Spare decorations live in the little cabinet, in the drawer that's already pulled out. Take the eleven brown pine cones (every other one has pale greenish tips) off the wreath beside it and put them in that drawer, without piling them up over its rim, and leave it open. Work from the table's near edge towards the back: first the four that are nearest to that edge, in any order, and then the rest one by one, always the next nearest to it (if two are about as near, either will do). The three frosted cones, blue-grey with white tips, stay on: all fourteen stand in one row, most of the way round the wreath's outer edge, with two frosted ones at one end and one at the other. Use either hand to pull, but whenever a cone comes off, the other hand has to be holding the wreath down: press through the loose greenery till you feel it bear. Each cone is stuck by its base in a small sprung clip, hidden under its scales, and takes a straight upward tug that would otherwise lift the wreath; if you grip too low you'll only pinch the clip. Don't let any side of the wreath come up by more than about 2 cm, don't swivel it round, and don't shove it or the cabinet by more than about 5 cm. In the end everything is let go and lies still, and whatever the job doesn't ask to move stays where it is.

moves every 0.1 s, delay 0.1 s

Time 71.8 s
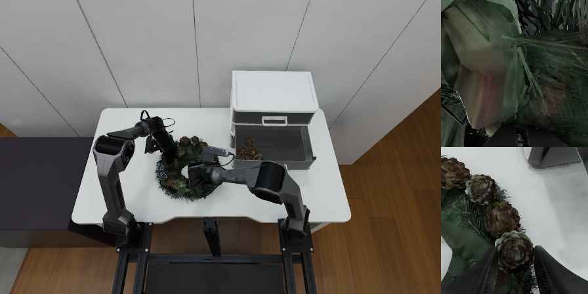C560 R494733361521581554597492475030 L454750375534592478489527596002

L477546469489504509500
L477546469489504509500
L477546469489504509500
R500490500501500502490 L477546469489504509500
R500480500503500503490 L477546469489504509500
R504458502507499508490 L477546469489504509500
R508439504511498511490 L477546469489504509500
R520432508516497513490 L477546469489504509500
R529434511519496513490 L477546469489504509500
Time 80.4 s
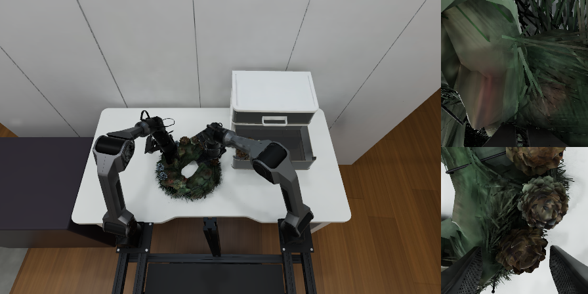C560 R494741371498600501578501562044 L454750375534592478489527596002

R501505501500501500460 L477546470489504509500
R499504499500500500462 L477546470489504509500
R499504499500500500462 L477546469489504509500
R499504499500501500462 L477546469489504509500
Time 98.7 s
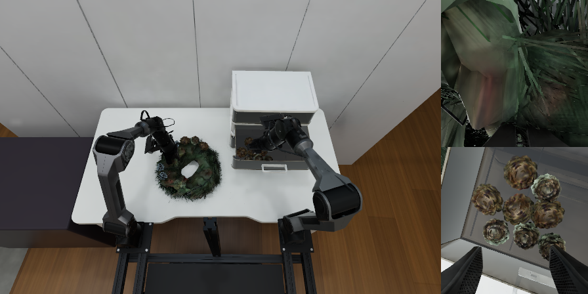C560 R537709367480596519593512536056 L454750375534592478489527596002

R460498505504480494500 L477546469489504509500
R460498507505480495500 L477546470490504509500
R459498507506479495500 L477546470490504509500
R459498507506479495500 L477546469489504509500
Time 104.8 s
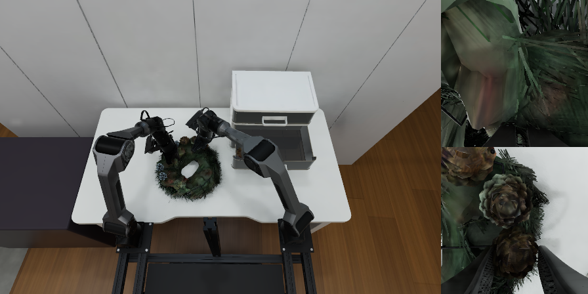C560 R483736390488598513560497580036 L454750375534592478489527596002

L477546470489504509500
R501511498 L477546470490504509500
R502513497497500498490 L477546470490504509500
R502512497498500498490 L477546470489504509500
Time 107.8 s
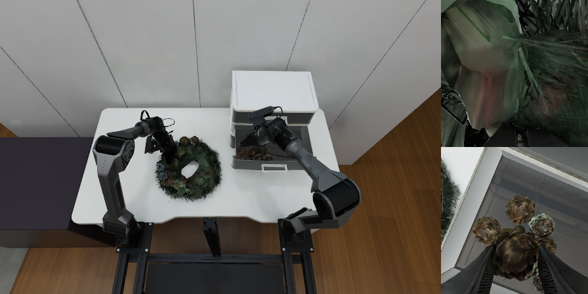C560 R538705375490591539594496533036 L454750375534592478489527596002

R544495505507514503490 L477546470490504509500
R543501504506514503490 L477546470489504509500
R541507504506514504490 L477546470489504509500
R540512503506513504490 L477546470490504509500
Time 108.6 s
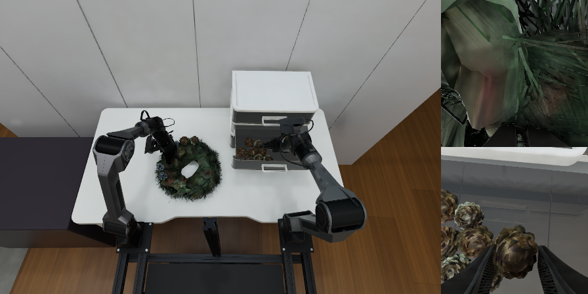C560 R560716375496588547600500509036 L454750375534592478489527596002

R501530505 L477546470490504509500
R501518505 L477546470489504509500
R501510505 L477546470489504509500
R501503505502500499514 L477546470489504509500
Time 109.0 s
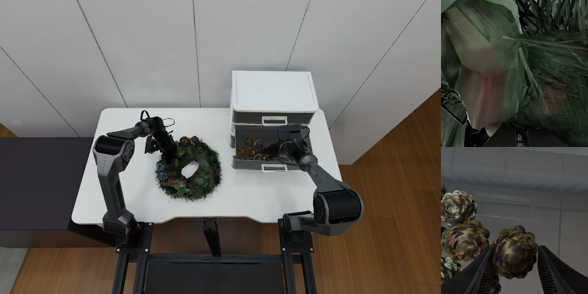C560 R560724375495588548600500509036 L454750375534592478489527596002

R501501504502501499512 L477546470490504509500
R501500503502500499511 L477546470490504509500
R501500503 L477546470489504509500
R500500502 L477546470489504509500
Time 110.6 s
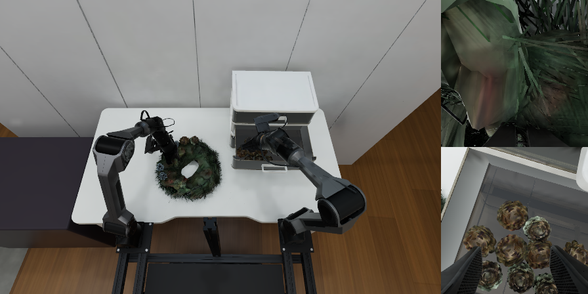C560 R534709376487587548595498531057 L454750375534592478489527596002

R458497509500491500500 L477546470490504509500
R458497509500491500500 L477546470490504509500
R458497508500491500500 L477546470489504509500
R457497508501491499500 L477546470489504509500
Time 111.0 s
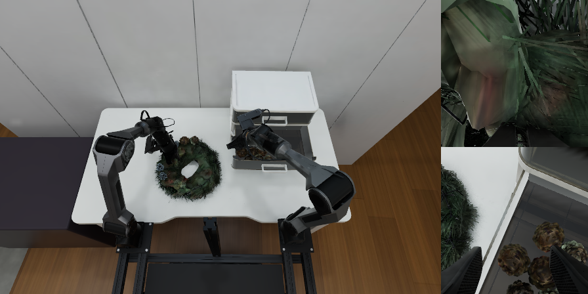C560 R519709379482587546591497541057 L454750375534592478489527596002

R457497508501491499500 L477546470490504509500
R457498508500490499500 L477546470490504509500
R458499509500490499500 L477546470489504509500
R458500508500489499500 L477546470489504509500
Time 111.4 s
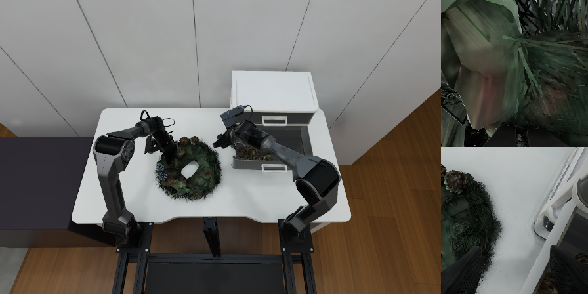C560 R505710382477586545586496551057 L454750375534592478489527596002

R458503508500485499500 L477546470490504509500
R458507509500480499500 L477546470490504509500
R463510509500477499500 L477546470489504509500
R465512509500475500500 L477546470489504509500
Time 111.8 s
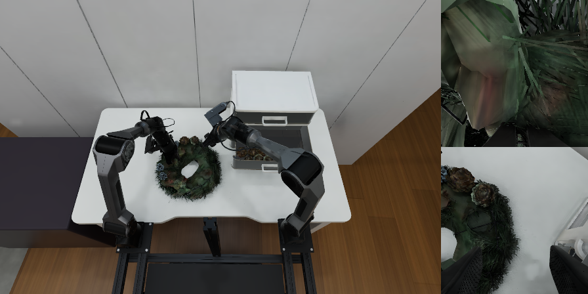C560 R492713385471587539573494568057 L454750375534592478489527596002

R468511510501475501500 L477546470490504509500
R471511512501475501500 L477546470490504509500
R473510513501476501500 L477546470489504509500
R473510513501475501500 L478546470489504509500
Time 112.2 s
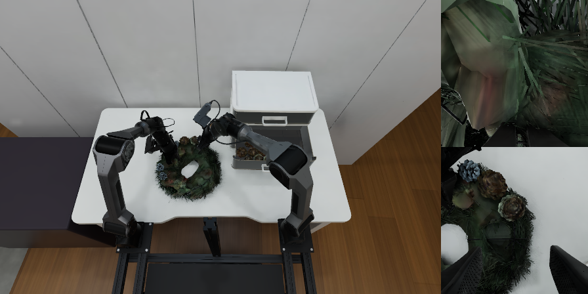C560 R482719388461588529551494586057 L454750375534592478489527596002

R474511511501475500500 L477546470490504509500
R475512509500475500500 L477546470490504509500
R477511507500477500500 L477546470489504509500
R480509506500479500500 L477546470489504509500
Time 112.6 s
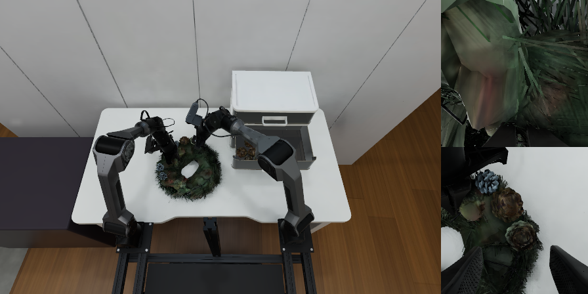C560 R474725391455588518525493596057 L454750375534592478489527596002

R483506505499483500500 L477546470490504509500
R490502503499489500500 L477546470490504509500
R492500502499491501500 L477546470489504509500
R493499502499492501500 L477546470489504509500
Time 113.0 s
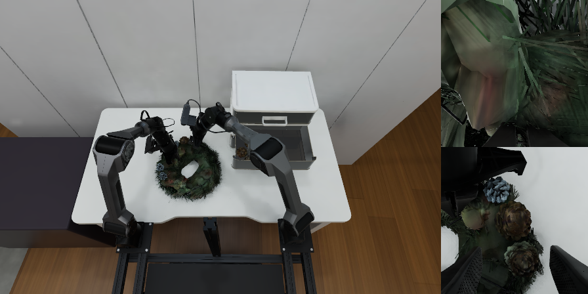C560 R470728393454588511510493599057 L454750375534592478489527596002

R492499502499492501500 L477546470490504509500
R493500502499492501500 L477546470490504509500
R493500501499493501500 L477546470489504509500
R493499501499493501500 L477546470489504509500
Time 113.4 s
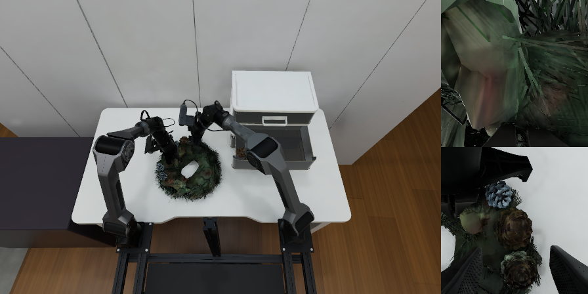C560 R467730394453588507501492600057 L454750375534592478489527596002

R494498501499494501500 L477546470490504509500
R496496500499496501500 L477546470490504509500
R498495499498498501500 L477546470489504509500
R499494499 L477546470489504509500
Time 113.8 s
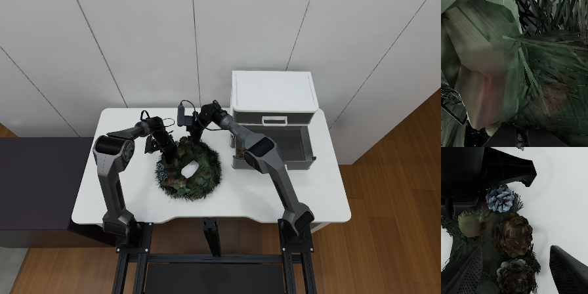C560 R466731395453588505497492600057 L454750375534592478489527596002

R500494499 L477546470490504509500
R500495499 L477546470490504509500
R500494499 L477546470489504509500
R500495499 L477546470489504509500
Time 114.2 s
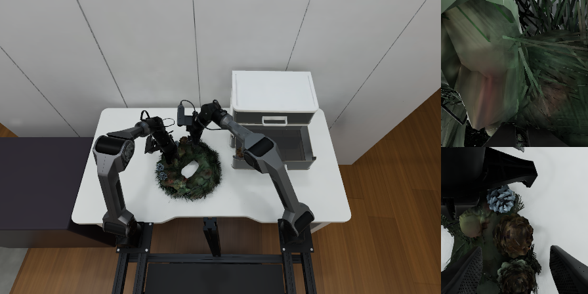C560 R466731394453588504496494600057 L454750375534592478489527596002

R500496500 L477546470490504509500
R500497500 L477546470490504509500
R500498500 L478546470489504509500
L477546470489504509500
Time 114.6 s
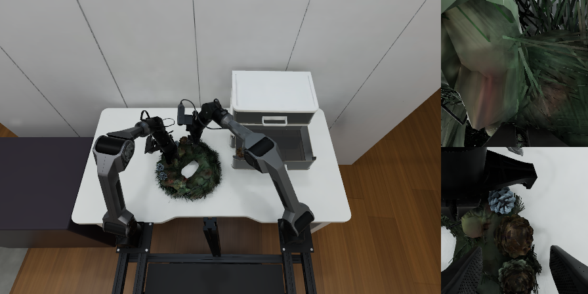C560 R466730394452588503496494600057 L454750375534592478489527596002

L477546470490504509500
R493511501 L477546470490504509500
R487521501 L477546470489504509500
R486522501 L477546470489504509500
R486521501 L478546470490504509500
R486517500 L477546470490504509500
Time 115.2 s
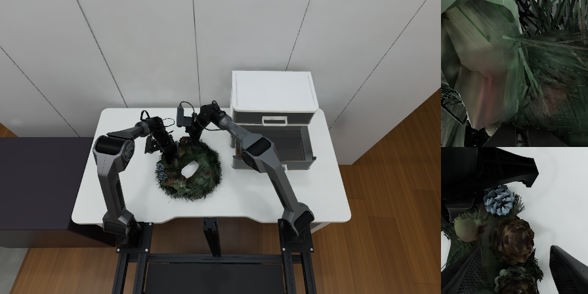C560 R464736395453588502496495600057 L453750375534592478489527596002

R488511501 L477546470489504509500
R491507501 L477546470489504509500
R494504500501500501460 L477546470490504509500
R495502500501500501460 L477546470490504509500
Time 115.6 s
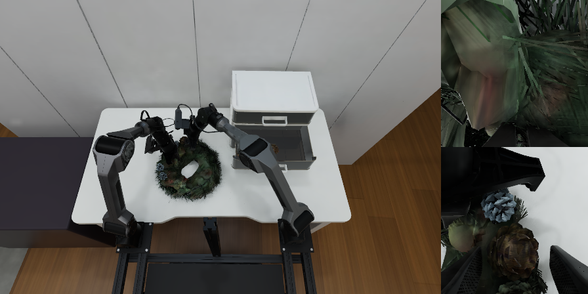C560 R462738395453588503496495600044 L453750375534592478489527596002

R495502500501501501460 L477546470489504509500
R495502500501501501463 L477546470489504509500
R496502500501501501463 L477546470490504509500
R496502500501500501463 L477546470490504509500
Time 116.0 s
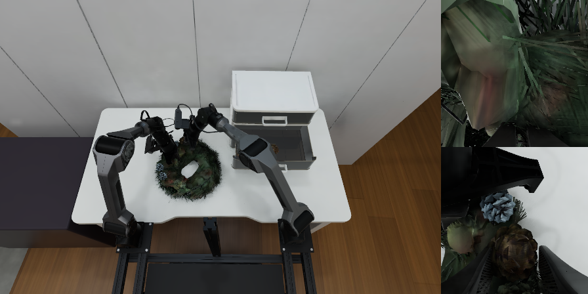C560 R462738395453588503496494600038 L453750375534592478489527596002

R497488500 L477546470489504509500
R497474500 L477546470489504509500
R497475500 L477546470490504509500
R497478500 L477546470490504509500
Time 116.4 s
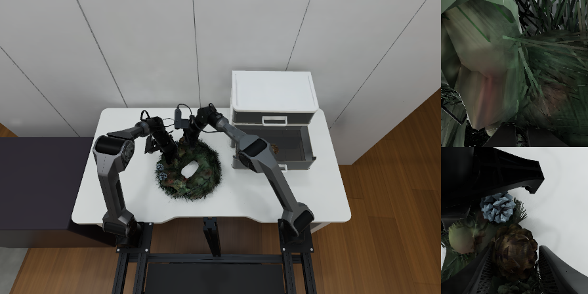C560 R462737395454589502496496600038 L453750375534592478489527596002

R496480501 L477546470489504509500
R496481501 L477546470489504509500
R496482501 L477546470490504509500
R496482501 L477546470490504509500
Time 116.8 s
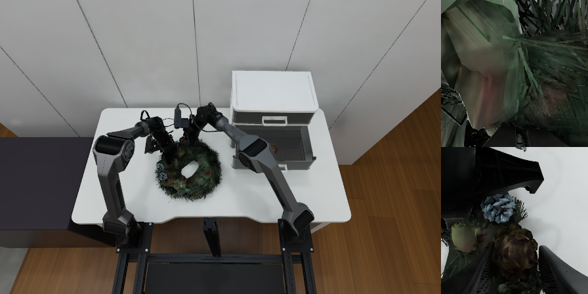C560 R462737395454589502496496600038 L453750375534592478489527596002

R496483501 L477546470489504509500
R496486501 L477546470489504509500
L477546470490504509500
R505512499497501497490 L477546470489504509500
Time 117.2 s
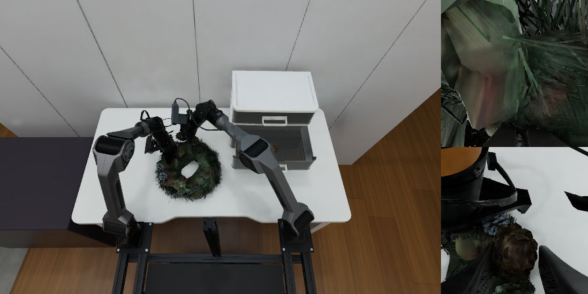C560 R459728395450586506495491599038 L453750375534592478489527596002

R506514499497501497490 L477546470489504509500
R506513499497501497490 L478546470490504509500
R505510499498500497490 L477546470490504509500
R504507499 L477546470489504509500
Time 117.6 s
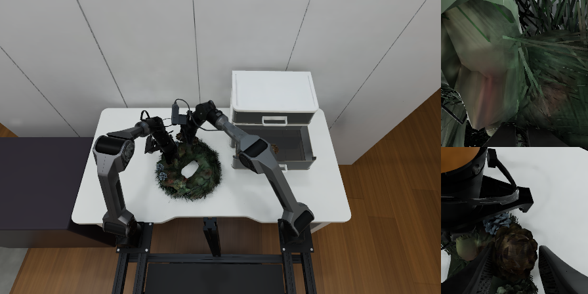C560 R459731395451587504496493600038 L453750375534592478489527596002

R503504500 L477546470489504509500
R502501501 L477546470490504509500
L477546470490504509500
R500499502 L477546470489504509500
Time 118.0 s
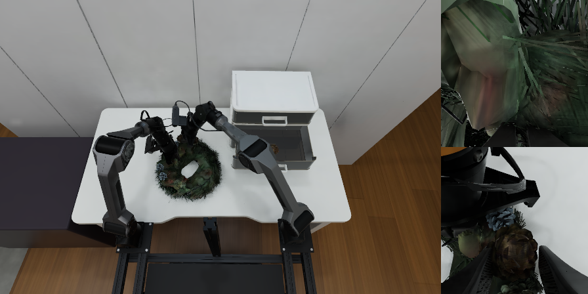C560 R460732394452588503495494600038 L453750375534592478489527596002

L477546470489504509500
L477546470490504509500
L477546470490504509500
L478546470489504509500
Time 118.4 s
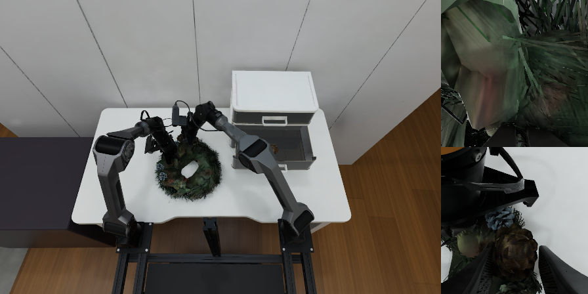C560 R460732395452588503495494600037 L453750375534592478489527596002

L477546470489504509500
L477546470490504509500
L477546470490504509500
R500499500 L477546470489504509500
R500498500 L477546470489504509500
R511478492501504501490 L477546470490504509500
R522459483501508501490 L477546470490504509500
R531447477502511502490 L477546470490504509500
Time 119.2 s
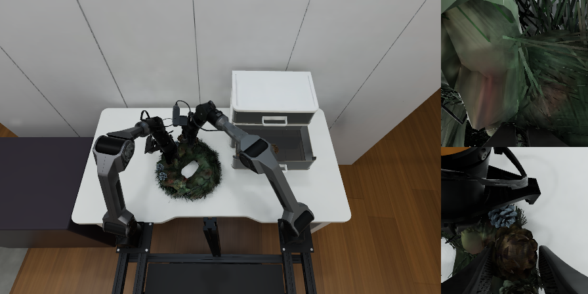C560 R463728392454589503498495600037 L453750375533592478489527596002

R533444477503514503490 L477546470489504509500
R538451477503514503490 L477546470489504509500
R542457477502514502490 L477546470490504509500
R543469483502517502490 L477546470490504509500
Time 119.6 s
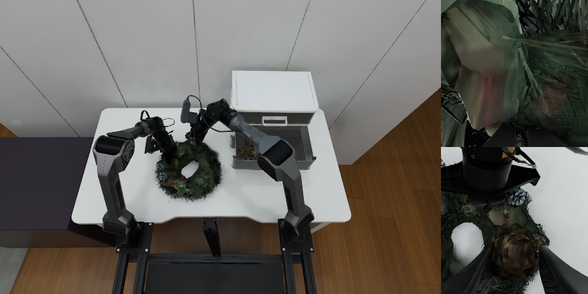C560 R476710383453588512513493599037 L453750375533592478489527596002

R543478489503521502490 L478546470490504509500
R542488496503524503490 L477546470489504509500
R543494500503524503490 L477546470489504509500
R543497502503523503490 L477546470490504509500
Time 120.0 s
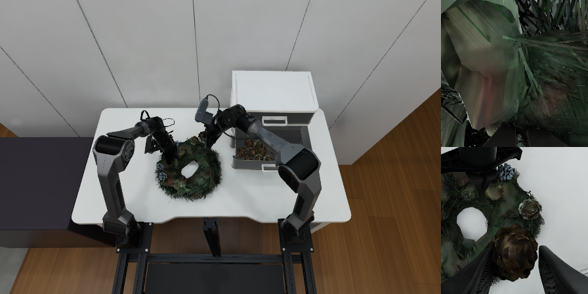C560 R490705380457587524537492593037 L453750375533592478489527596002

R543497502503523503490 L477546470490504509500
R543497502503522503490 L477546470489504509500
R543497502504522503490 L477546470489504509500
R544498502504522502490 L477546470490504509500
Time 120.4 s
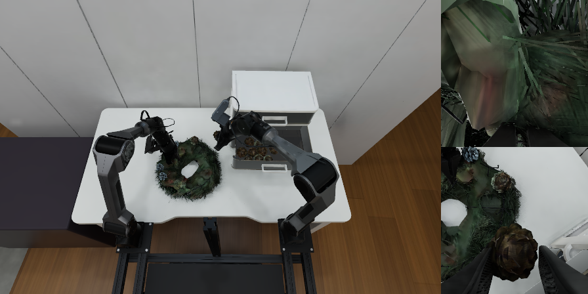C560 R505704380464586536559492580037 L453750375533592478489527596002

R544498502504522502490 L478546470490504509500
R544498502503522502490 L477546470489504509500
R543498502503521503490 L477546470489504509500
R543498501503521503490 L477546470490504509500
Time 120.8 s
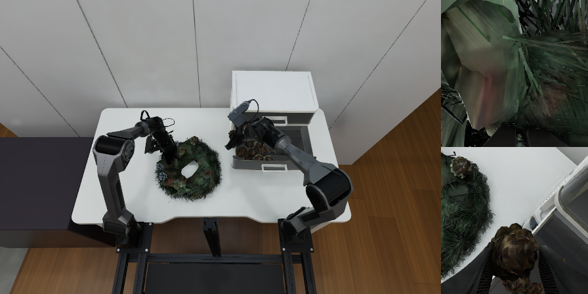C560 R520704380473585546577491563037 L453750375533592478489527596002

R543498501503521503490 L477546470490504509500
R543498500503521502490 L477546470489504509500
R544499500503521502490 L477546470489504509500
R544499500503521502490 L477546470490504509500
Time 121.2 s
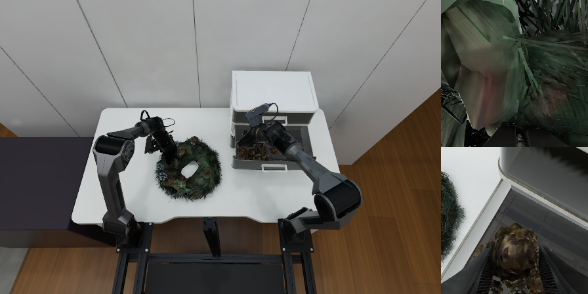C560 R534704380484584553591491541037 L453750375533592478489527596002

R544499500503521502490 L477546470490504509500
R542506502503520502490 L477546470489504509500
R541514504503520501490 L477546470489504509500
R534516505502516501490 L478546470490504509500
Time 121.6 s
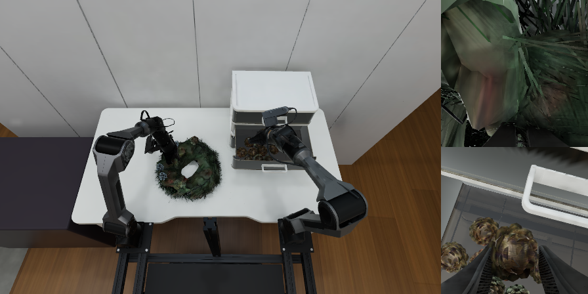C560 R549705381497583556598492518037 L453750375533592478489527596002

R519524508502509501490 L477546470490504509500
R507533512502503501490 L477546470489504509500
R501541513 L477546470489504509500
R499539509 L477546470490504509500
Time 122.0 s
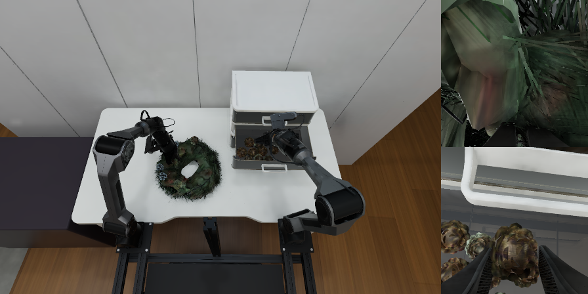C560 R554715384502582557599492508037 L453750375533592478489527596002

R498533505 L477546470490504509500
R498522502 L477546470490504509500
R498514501 L477546470489504509500
R498508500501498500514 L477546470489504509500
